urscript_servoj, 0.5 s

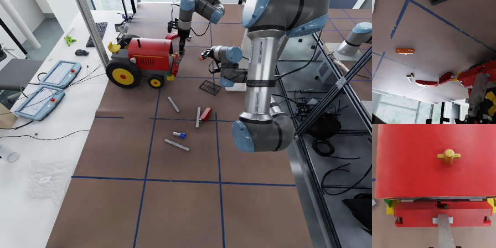R joints 30 -34 98 -111 103 72, 448 7 236, 14 -1 -99, -7 -100 0, 30. L joints -12 -95 -125 -153 -79 155, 289 97 298, 37 -78 -50, 86 50 -13, 30. Camera 375 1114 1009, 2 -56 -83, -100 -3 0
servoj([0.5273, -0.5868, 1.7106, -1.9391, 1.7949, 1.2566]) # right
rq_move(168) # right
servoj([-0.2047, -1.6507, -2.1770, -2.6791, -1.3734, 2.7116]) # left
rq_move(168) # left

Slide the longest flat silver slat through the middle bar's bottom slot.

servoj([0.5332, -0.7308, 2.0708, -1.9983, 1.7556, 1.0555]) # right
rq_move(169) # right
servoj([-0.3505, -1.4452, -2.2181, -2.4336, -1.5946, 1.8584]) # left
rq_move(167) # left
